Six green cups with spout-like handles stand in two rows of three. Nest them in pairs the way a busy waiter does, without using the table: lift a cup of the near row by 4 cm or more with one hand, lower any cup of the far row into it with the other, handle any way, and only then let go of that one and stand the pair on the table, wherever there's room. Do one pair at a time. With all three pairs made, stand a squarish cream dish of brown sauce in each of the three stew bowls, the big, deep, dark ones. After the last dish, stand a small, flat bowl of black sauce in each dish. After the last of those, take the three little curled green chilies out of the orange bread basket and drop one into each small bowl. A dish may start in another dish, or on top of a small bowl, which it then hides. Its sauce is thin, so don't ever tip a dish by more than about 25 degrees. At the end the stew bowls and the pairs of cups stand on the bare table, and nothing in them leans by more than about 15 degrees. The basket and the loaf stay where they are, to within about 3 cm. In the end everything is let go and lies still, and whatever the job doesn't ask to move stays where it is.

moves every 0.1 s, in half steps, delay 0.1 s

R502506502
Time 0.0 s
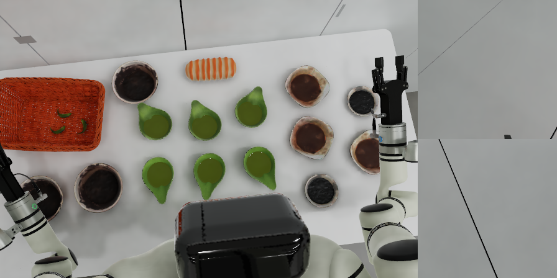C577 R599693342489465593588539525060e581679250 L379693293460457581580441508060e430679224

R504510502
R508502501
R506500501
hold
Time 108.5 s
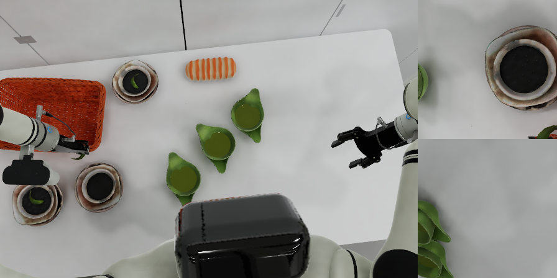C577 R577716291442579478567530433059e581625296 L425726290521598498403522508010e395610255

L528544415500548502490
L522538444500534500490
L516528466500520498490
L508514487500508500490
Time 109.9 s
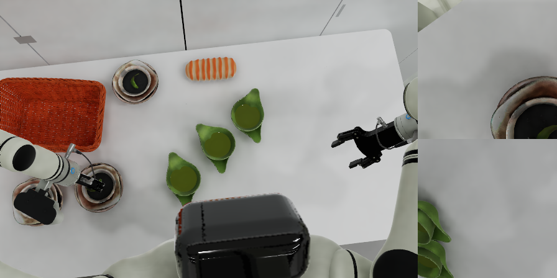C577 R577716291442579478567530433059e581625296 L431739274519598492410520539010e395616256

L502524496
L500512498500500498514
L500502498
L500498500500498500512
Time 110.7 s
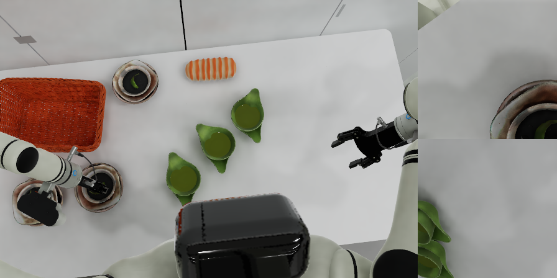C577 R577716291442579478567530433059e581625296 L431741273519598491410521539024e395618256

L483442524
L478440550502500500513
L476444572502500500513
L476444584502498502519
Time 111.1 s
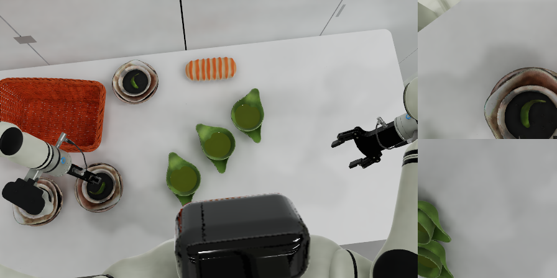C577 R577716291442579478567530433059e581625296 L428731280520598491411521540032e395612255

L481444582500498500512
L485450579500500498519
L488454571500500500514
L495468548500500500508
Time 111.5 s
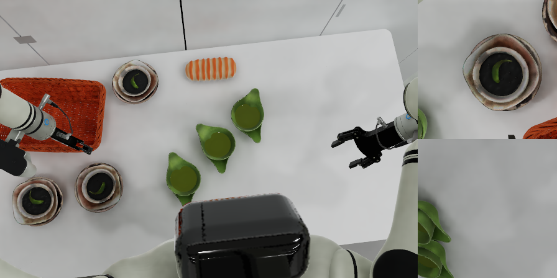C577 R577716291442579478567530433059e581625296 L422720297519598492410520539055e398611260

L500480532
L501492512
L504496504
hold
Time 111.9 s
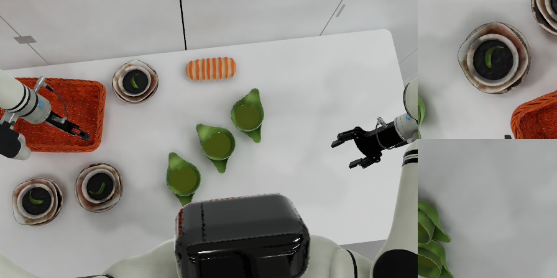C577 R577716291442579478567530433059e581625296 L422716302519598492410520539059e401611263

hold
hold
hold
hold
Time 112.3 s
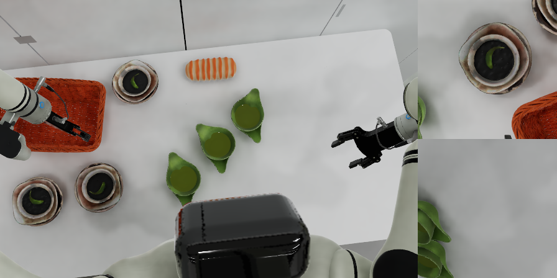C577 R577716291442579478567530433059e581625296 L422716302519598492410521539059e401611263

hold
hold
hold
hold
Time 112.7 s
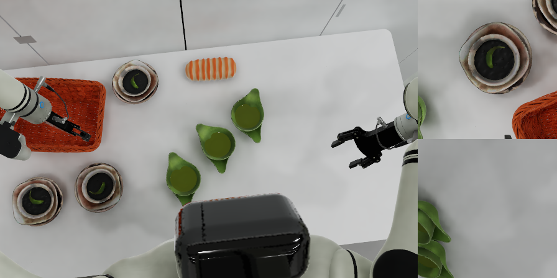C577 R577716291442579478567530433059e581625296 L422716302519598492410521539059e401611263

hold
hold
hold
hold
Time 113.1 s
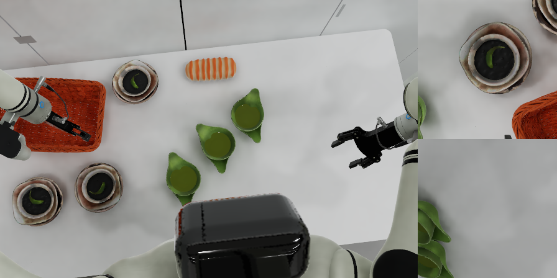C577 R577716291442579478567530433059e581625296 L422716302519598492410521539059e401611263

done
